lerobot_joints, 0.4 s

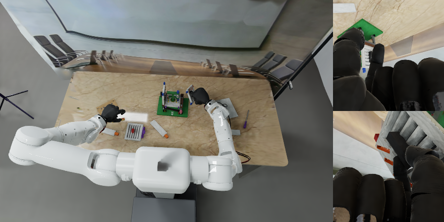R joints -72 -64 75 -72 -92 -30 -26, 575 -167 151, 30 61 -73, -77 -31 -56, 10, tips 14 -135 183, 14 -155 183, -3 -130 114, 11 -124 105, 25 -126 96. L joints 99 31 -51 -129 10 5 43, 351 269 239, 8 -44 -90, 97 -18 17, 24, tips -14 141 200, -13 162 187, -25 138 99, -4 131 97, 12 130 94. Camera -166 -34 1308, 47 3 -88, 5 -100 -1
{"right_j1.pos": -72.3, "right_j2.pos": -64.4, "right_j3.pos": 75.0, "right_j4.pos": -72.0, "right_j5.pos": -91.9, "right_j6.pos": -29.7, "right_j7.pos": -26.1, "right_grip.pos": 10, "right_thumb_x.pos": 14.2, "right_thumb_y.pos": -134.8, "right_thumb_z.pos": 182.9, "right_index_x.pos": 14.1, "right_index_y.pos": -154.9, "right_index_z.pos": 183.1, "right_middle_x.pos": -3.4, "right_middle_y.pos": -130.3, "right_middle_z.pos": 114.1, "right_ring_x.pos": 11.1, "right_ring_y.pos": -123.9, "right_ring_z.pos": 105.2, "right_little_x.pos": 25.0, "right_little_y.pos": -126.5, "right_little_z.pos": 96.4, "left_j1.pos": 99.2, "left_j2.pos": 31.3, "left_j3.pos": -51.5, "left_j4.pos": -129.0, "left_j5.pos": 9.6, "left_j6.pos": 4.9, "left_j7.pos": 42.8, "left_grip.pos": 23, "left_thumb_x.pos": -14.1, "left_thumb_y.pos": 140.5, "left_thumb_z.pos": 199.8, "left_index_x.pos": -13.2, "left_index_y.pos": 161.6, "left_index_z.pos": 187.2, "left_middle_x.pos": -24.7, "left_middle_y.pos": 138.2, "left_middle_z.pos": 98.8, "left_ring_x.pos": -3.8, "left_ring_y.pos": 130.5, "left_ring_z.pos": 97.4, "left_little_x.pos": 11.7, "left_little_y.pos": 129.6, "left_little_z.pos": 93.7}

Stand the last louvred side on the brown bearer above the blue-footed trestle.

{"right_j1.pos": -74.8, "right_j2.pos": -67.8, "right_j3.pos": 80.2, "right_j4.pos": -80.9, "right_j5.pos": -73.6, "right_j6.pos": -31.3, "right_j7.pos": -3.4, "right_grip.pos": 0, "right_thumb_x.pos": 14.1, "right_thumb_y.pos": -134.5, "right_thumb_z.pos": 183.2, "right_index_x.pos": 14.0, "right_index_y.pos": -155.3, "right_index_z.pos": 183.3, "right_middle_x.pos": -3.4, "right_middle_y.pos": -130.3, "right_middle_z.pos": 114.1, "right_ring_x.pos": 11.1, "right_ring_y.pos": -123.9, "right_ring_z.pos": 105.2, "right_little_x.pos": 24.9, "right_little_y.pos": -126.5, "right_little_z.pos": 96.4, "left_j1.pos": 99.2, "left_j2.pos": 31.3, "left_j3.pos": -51.5, "left_j4.pos": -129.0, "left_j5.pos": 9.6, "left_j6.pos": 4.9, "left_j7.pos": 42.8, "left_grip.pos": 25, "left_thumb_x.pos": -14.0, "left_thumb_y.pos": 140.5, "left_thumb_z.pos": 199.8, "left_index_x.pos": -13.1, "left_index_y.pos": 161.5, "left_index_z.pos": 187.2, "left_middle_x.pos": -24.7, "left_middle_y.pos": 138.2, "left_middle_z.pos": 98.8, "left_ring_x.pos": -3.8, "left_ring_y.pos": 130.5, "left_ring_z.pos": 97.4, "left_little_x.pos": 11.7, "left_little_y.pos": 129.6, "left_little_z.pos": 93.7}
